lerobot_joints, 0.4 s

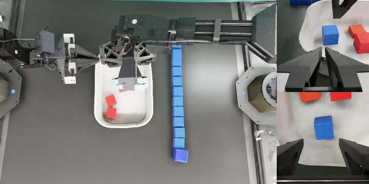R joints -10 28 -12 0 74 -104, 81 7 93, 0 -2 -100, -9 100 -2, 46. L joints 27 15 69 22 -70 -3, 97 118 75, 10 -97 -24, -99 -11 1, 0. Camera -137 -4 677, 21 -3 -98, 1 -100 4
{"right_j1.pos": -9.8, "right_j2.pos": 28.2, "right_j3.pos": -12.2, "right_j4.pos": -0.3, "right_j5.pos": 74.5, "right_j6.pos": -104.4, "right_grip.pos": 81, "left_j1.pos": 27.2, "left_j2.pos": 14.6, "left_j3.pos": 68.9, "left_j4.pos": 22.3, "left_j5.pos": -70.4, "left_j6.pos": -3.4, "left_grip.pos": 0}

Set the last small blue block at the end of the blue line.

{"right_j1.pos": -10.8, "right_j2.pos": 29.9, "right_j3.pos": -12.1, "right_j4.pos": -0.2, "right_j5.pos": 72.3, "right_j6.pos": -113.2, "right_grip.pos": 82, "left_j1.pos": 27.1, "left_j2.pos": 15.1, "left_j3.pos": 68.7, "left_j4.pos": 22.9, "left_j5.pos": -69.6, "left_j6.pos": -3.5, "left_grip.pos": 0}
